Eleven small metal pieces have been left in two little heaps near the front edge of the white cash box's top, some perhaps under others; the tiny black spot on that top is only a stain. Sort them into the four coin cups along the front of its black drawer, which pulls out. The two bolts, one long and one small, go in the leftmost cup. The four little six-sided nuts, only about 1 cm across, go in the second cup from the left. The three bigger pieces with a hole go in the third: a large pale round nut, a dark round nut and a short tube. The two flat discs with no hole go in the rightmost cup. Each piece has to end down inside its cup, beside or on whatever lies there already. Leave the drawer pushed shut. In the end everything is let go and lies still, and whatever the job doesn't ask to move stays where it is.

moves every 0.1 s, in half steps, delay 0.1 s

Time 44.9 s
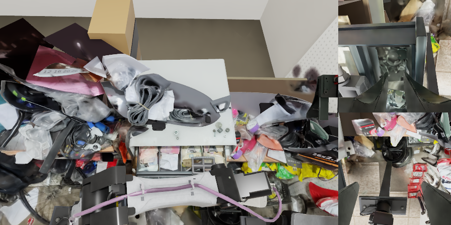C561 R602625314501587549600500499087 L539684280526595518491521403021

L502484504
L502468502502500498500
L504424500500506500500
L512380499500510496500
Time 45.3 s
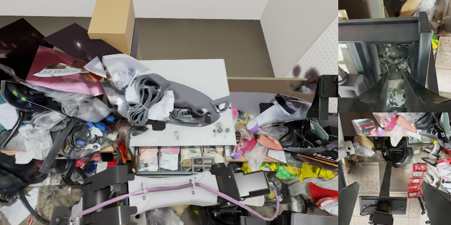C561 R602625314501587549600500499087 L537684280522596519491521403021

L503354516500524498500
L486354531500536502500
L459388564497554510507
L445420587495570512507
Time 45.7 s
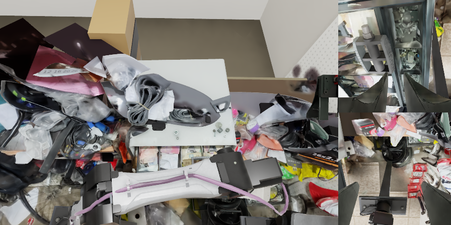C561 R602625314501587549600500499087 L533664284517597517482520404022

L429448600493578516500
L426450602493584514500
L435446592494584508500
L443444585494582504500
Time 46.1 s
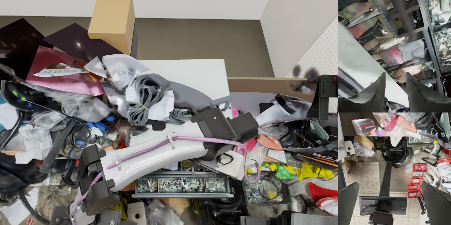C561 R602625314501587549600500499087 L518660303504600508453509412027

L459460564496570500500
L477476547498558496500
L493492520498542494500
L498502500498528494500
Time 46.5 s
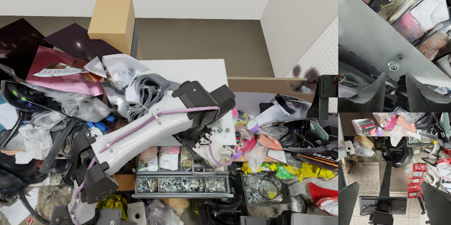C561 R602625314501587549600500499087 L510659315499600505431503428027

L504494492497518490500
L503482488497512490500
L503472488499508488500
L503472490499506488500
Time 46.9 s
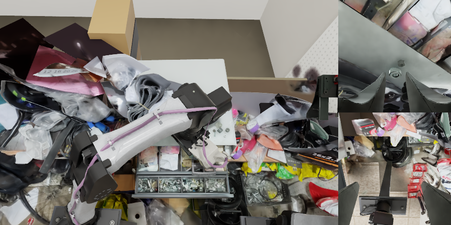C561 R602625314501587549600500499087 L509662316498600504425501433027

L503472488497506488500
L503474488497506490500
L503478490497504490500
L504486494498502494500
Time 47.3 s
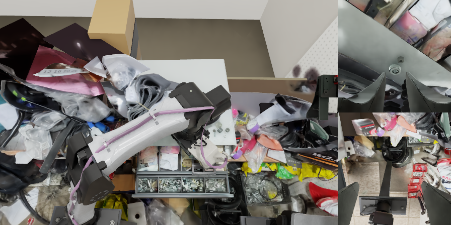C561 R602625314501587549600500499087 L510660315501600504424503435027

L502494496
hold
hold
hold
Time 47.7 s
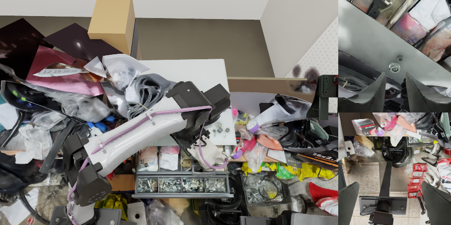C561 R602625314501587549600500499087 L510659314503600503424504435027

hold
hold
hold
hold
hold
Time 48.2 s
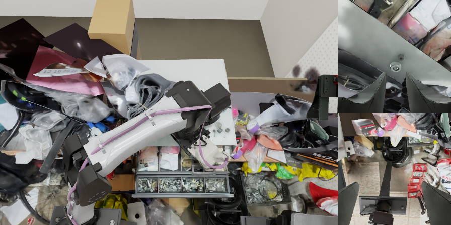C561 R602625314501587549600500499087 L511659315504600503424505435027

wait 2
L496510500
L492518500500500504500
L490524499
L492528500
L494526500
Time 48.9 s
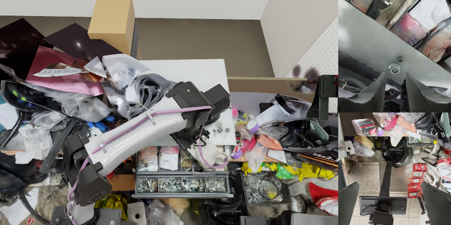C561 R602625314501587549600500499087 L510660315503600503424504435027

L492526500
L494520500
L496512502502500502500
L496508502502500500494
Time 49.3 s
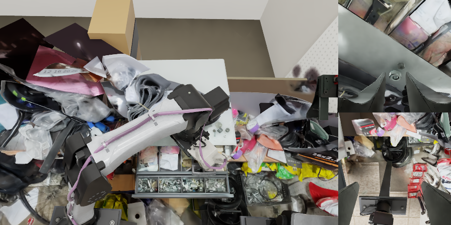C561 R602625314501587549600500499087 L510663315503600503424504435027

L494508500502500502494
L492510498500500502489
L492508498500502502489
L492508498500502502490
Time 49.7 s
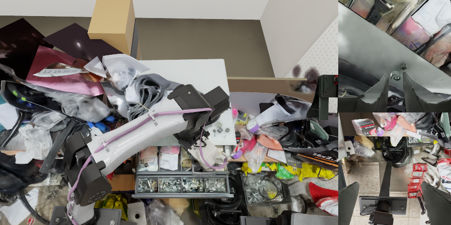C561 R602625314501587549600500499087 L511663315504600503424505435017

L492506498500500502492
L494506498500500502495
L494506500500500504495
L500496500500500502504
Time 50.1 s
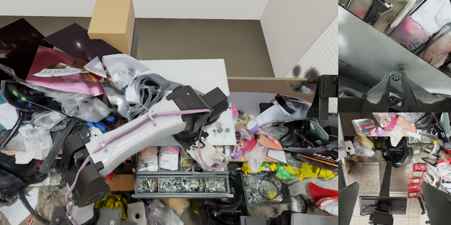C561 R602625314501587549600500499087 L510663315503600504424505435015

L502490502
L504482502
L506472504502500498500
L510470505
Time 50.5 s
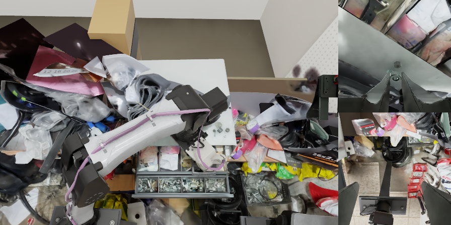C561 R602625314501587549600500499087 L509662315502600503424504435015

L508472506
L508480504
L510486505
L508490506
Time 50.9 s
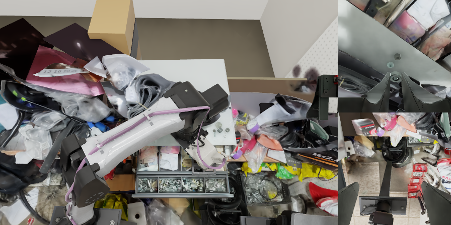C561 R602625314501587549600500499087 L509659315503600503424504435015

L508490506
L510490505
L510490505
L508496504
L504504502
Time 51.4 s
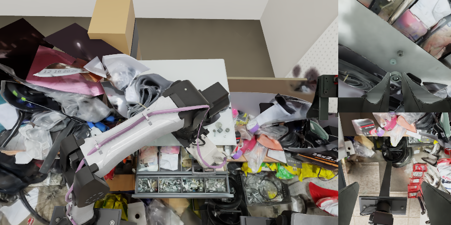C561 R602625314501587549600500499087 L510657315505600505424507435015

L502506502
L502504500
hold
hold
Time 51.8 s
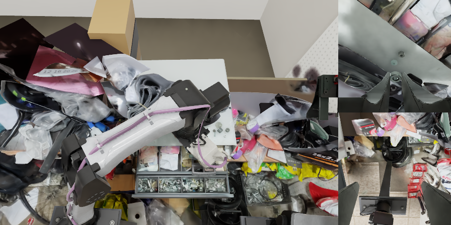C561 R602625314501587549600500499087 L510658315504600504424506435015

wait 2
L503500486498498500500
L506498472496494498500
L514498433491486490500
L522500395485478485500
L524508360481474481500
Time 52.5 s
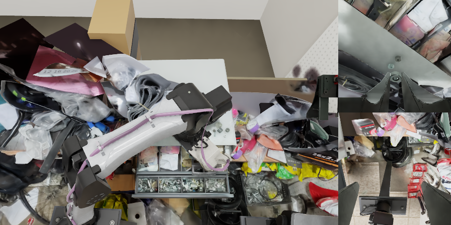C561 R602625314501587549600500499087 L511659311504600503426505433015

L528508346479468477500
L526526346477466475500
L524544350475464477500
L508572391479470487500
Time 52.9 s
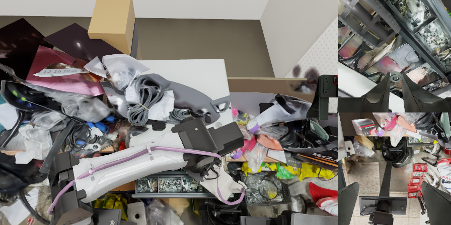C561 R602625314501587549600500499087 L518663290515599498434509425015

L498590430484478495500
L488584465488486501500
L487570479492492500500
L491550482494496500500
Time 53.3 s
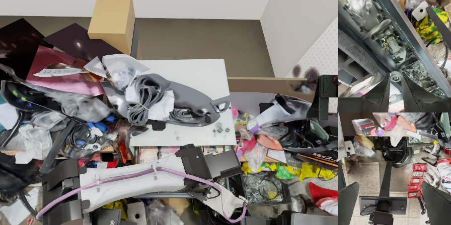C561 R602625314501587549600500499087 L520677281520598495443508419015

L491544482494500500500
L491530482494500500500
L491522482494500502500
L491514482494500502514
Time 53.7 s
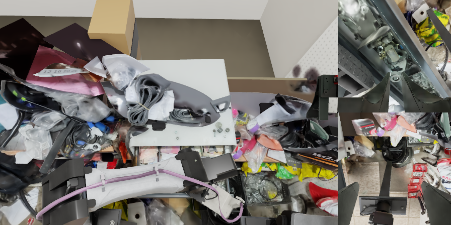C561 R602625314501587549600500499087 L520682281521598495444508418015

L493512484494502502506
L493512484494502502500
L493512484494502502500
L493512484494502502500
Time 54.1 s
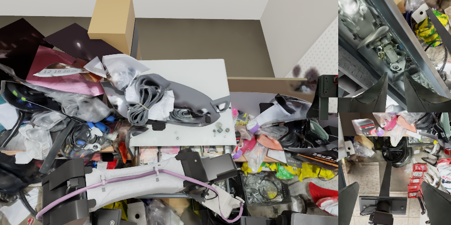C561 R602625314501587549600500499087 L520682280520598495444507418021

L495508488
L500504494
L502486498
L504470500500500496500
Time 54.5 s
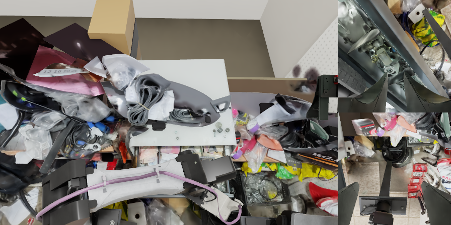C561 R602625314501587549600500499087 L519683278519598492443505418021

L504426500502502498500
L508384502504504496500
L510360534510510495500
L501358562514516497500
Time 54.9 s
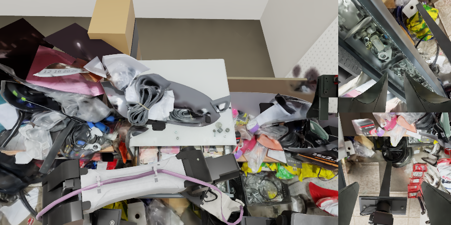C561 R602625314501587549600500499087 L516674277514599491442500418021

L492394607520524503500
L486434643524528507500
L478464653525532513500
L474470646525536515500
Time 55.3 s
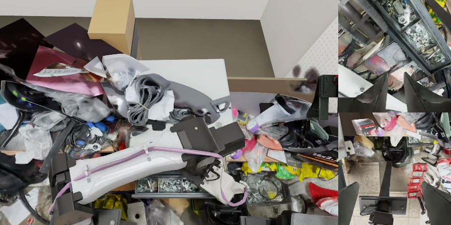C561 R602625314501587549600500499087 L515658291510599494436502423021

L483482619523532511500
L485496597520528507500
L490508565514520505500
L492514544512514503500
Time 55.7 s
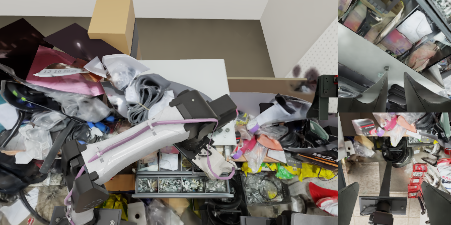C561 R602625314501587549600500499087 L512658307504600500427503432021

L492512529508508504500
L487506519506504506500
L487496519506502504500
L489496519506502504500
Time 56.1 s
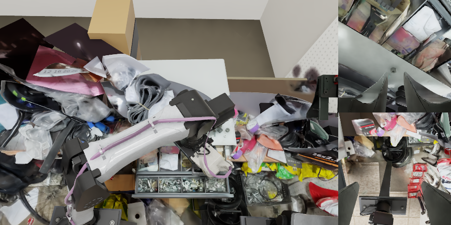C561 R602625314501587549600500499087 L512660309504600501424504435021

L489496519506502504500
L489496519506502504500
L491496515
L492496508
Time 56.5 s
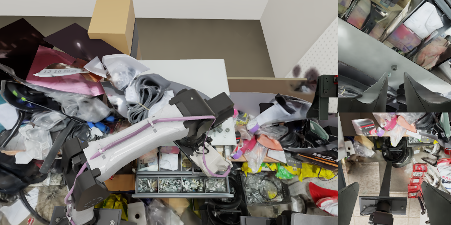C561 R602625314501587549600500499087 L511660310504600503424504435021

L496498504
hold
hold
hold
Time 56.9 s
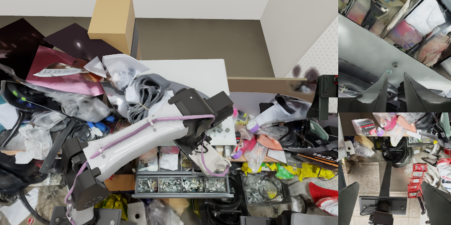C561 R602625314501587549600500499087 L511660311503600504424505436021

hold
L498506496498498500500
L498514494496498502500
L500520496
L504522498
L504524498
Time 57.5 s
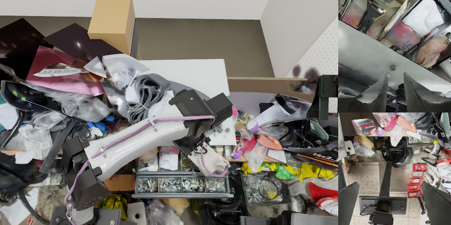C561 R602625314501587549600500499087 L510662311501600503423503436021

L504522498
L504514500500498498500
L506508500
L506504500500498498494
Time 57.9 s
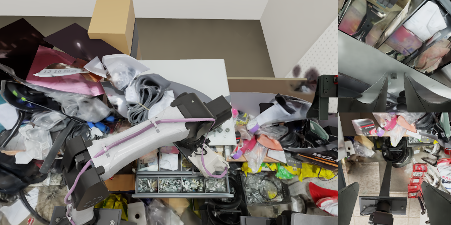C561 R602625314501587549600500499087 L511665311501600503423503436021

L504504500500498498494
L504504500500498498490
L504504500500500498491
L506504500500500498493
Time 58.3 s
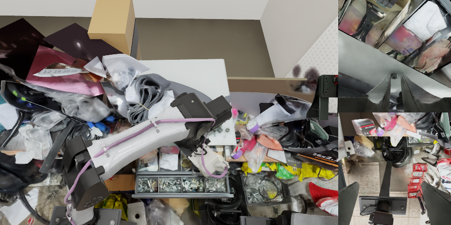C561 R602625314501587549600500499087 L511665311501600503424503436011

L504504498500500498495
L504504498500500498495
L504504498500500498495
L508496500500500498504
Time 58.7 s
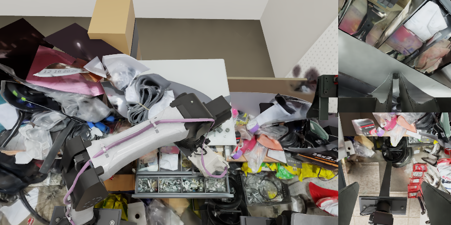C561 R602625314501587549600500499087 L511665311502600504424504435008

L510486501500500496500
L510476501
L508464500
L506460498
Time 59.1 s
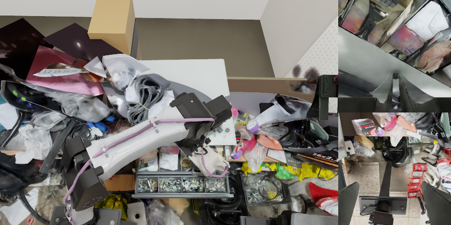C561 R602625314501587549600500499087 L511664311503600504424505435008

L502464496
L504474496
L504480498
L504484498
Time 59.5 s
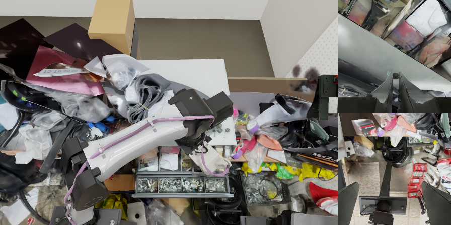C561 R602625314501587549600500499087 L511660311503600504424505435008

L504484498
L504486498
L504486498
L504490498
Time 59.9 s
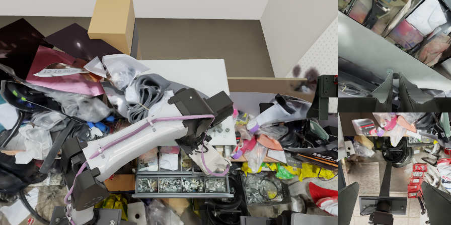C561 R602625314501587549600500499087 L511659311504600505424506435008

L504494498
L502498498
hold
hold
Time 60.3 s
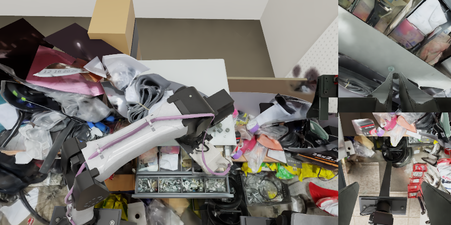C561 R602625314501587549600500499087 L512658311505600504424506436008

hold
L499500488498490502500
L497498478498480502500
L495500452498454498500
L494500428498432496500
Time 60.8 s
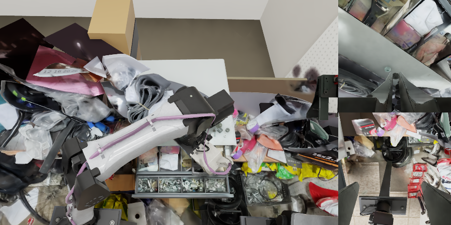C561 R602625314501587549600500499087 L511658310503600503428505431008

L480512389498414496500
L469518368498404494500
L465532366500402492500
L465550376502402492500
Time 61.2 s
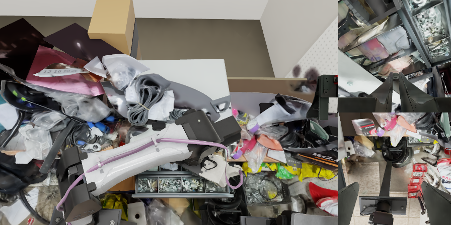C561 R602625314501587549600500499087 L510663293502600502457503410008

L471580417502428496500
L477600455502454498500
L481590485502474500500
L482572495502486502500
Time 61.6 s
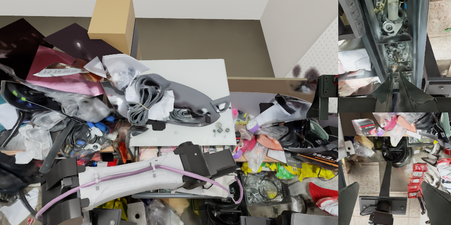C561 R602625314501587549600500499087 L507678281505600503488504401008

L488550499504492502500
L488542501504496504500
L486530499502498506500
L486522499502498506500
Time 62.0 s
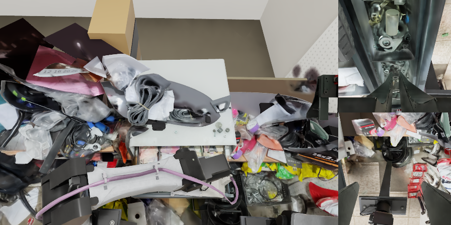C561 R602625314501587549600500499087 L507685281506600503492504400008

L486514501504498504514
L488512501504498504506
L486510501
L488510501
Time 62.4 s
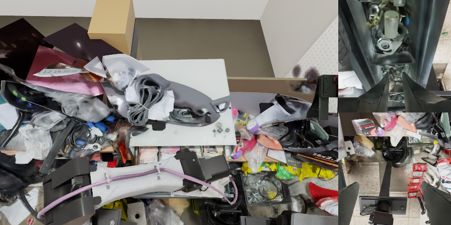C561 R602625314501587549600500499087 L507686281505600503492504400016

L490506501
L494502500
L498500502
L502482502
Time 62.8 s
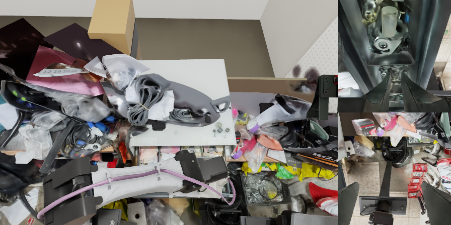C561 R602625314501587549600500499087 L506687280503600504493504400014

L504464500502500496500
L506414500502506496500
L512368501502510492500
L524344531503524486500
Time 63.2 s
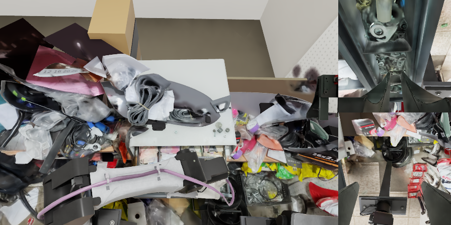C561 R602625314501587549600500499087 L503682280497600503492502400014

L523342559505538486500
L524382603505556488506
L528420639504568492506
L524460651502574500500
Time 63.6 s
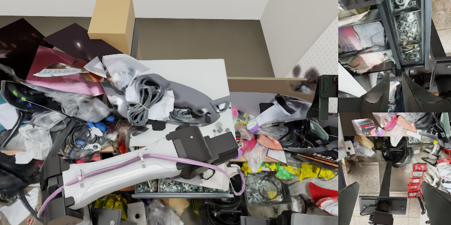C561 R602625314501587549600500499087 L506659289504600505477505403018

L522474647502578504500
L521488619502570502500
L519498595502560498500
L513514555500542500500
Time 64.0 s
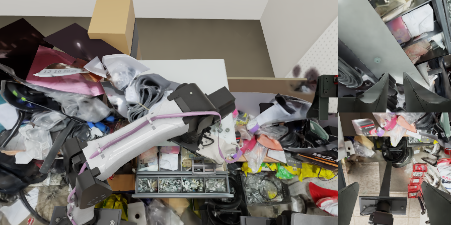C561 R602625314501587549600500499087 L509656311503600505449506414019

L510522532498528498500
L507516516498516498500
L500512508496508500500
L498506504496504500500
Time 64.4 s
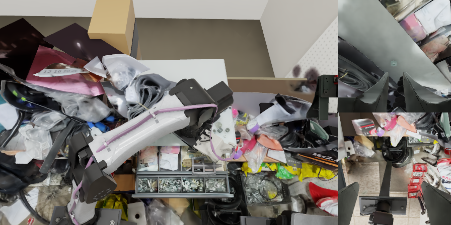C561 R602625314501587549600500499087 L510658316503600505438506422020

L498506504
L498506504
L498506504
L498506504
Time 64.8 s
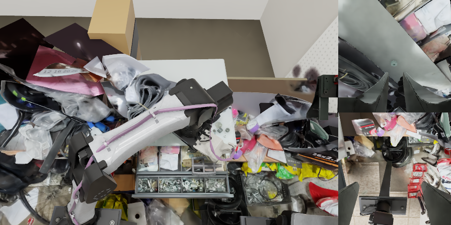C561 R602625314501587549600500499087 L510659316503600505437506423020

L500506502
L502504498
hold
hold
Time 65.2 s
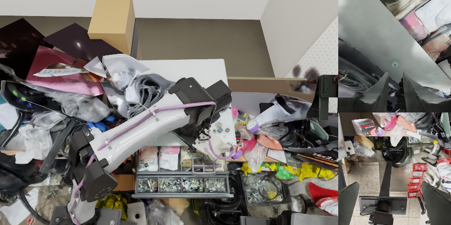C561 R602625314501587549600500499087 L510659317503600504437505423020

hold
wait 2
L500506498
L500514496498500502500
L500522496
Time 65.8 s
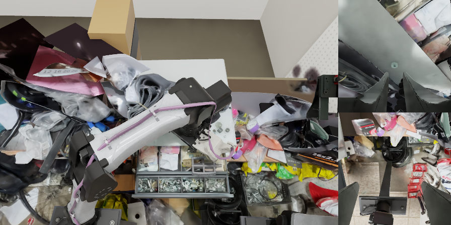C561 R602625314501587549600500499087 L510660316503600503436504423020

L502524498
L502524500
L500520500
L502514500
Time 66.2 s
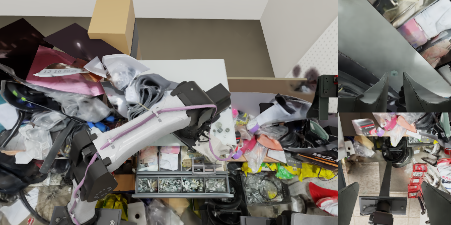C561 R602625314501587549600500499087 L510663316502600503436503423020

L502508500502500498500
L502504500502500498494
L502504500502500498494
L502504500500500500490
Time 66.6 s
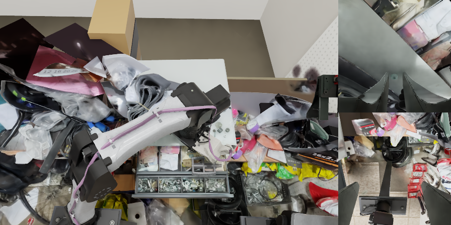C561 R602625314501587549600500499087 L510664316502600503436504423017

L502502500500500500492
L502502502502502498494
L502502502502502498495
L502502500502502500495
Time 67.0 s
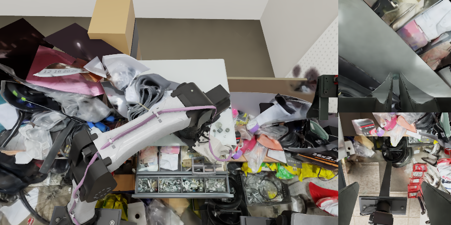C561 R602625314501587549600500499087 L510664316502600503437504423008

L502504500500502500495
L504494502502500498504
L508486504
L506474504
